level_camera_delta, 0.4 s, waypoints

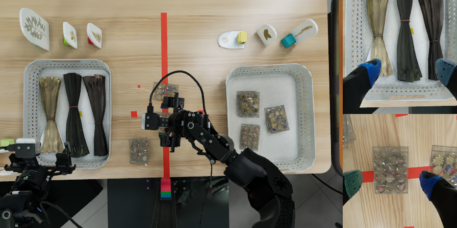R -16 805 -21, -42 91 3, 7 -1 100, 71. L -306 702 -84, 0 82 57, 100 -1 0, 70. Camera 855, 1 100 0, 100 -1 0

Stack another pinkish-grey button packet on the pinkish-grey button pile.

R503534498498499499497 L500500500500500500501
